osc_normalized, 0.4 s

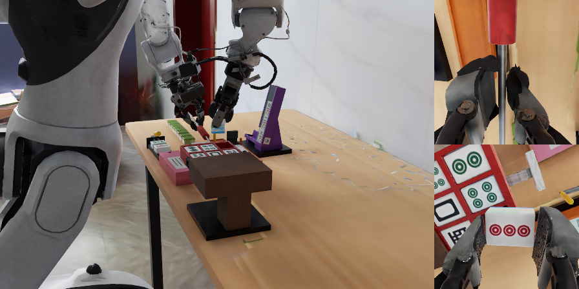R 268 -103 174, -34 14 -93, 40 91 -1, 44. L 300 149 92, 32 -34 -89, -93 8 -37, 7. Camera -75 -1043 442, 33 89 -31, 94 -34 0

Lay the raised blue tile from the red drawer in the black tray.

[-0.012, 0.028, 0.007, -0.013, -0.012, -0.128, 1.00, 0.045, 0.107, 0.202, -0.051, 0.052, 0.046, 1.00]
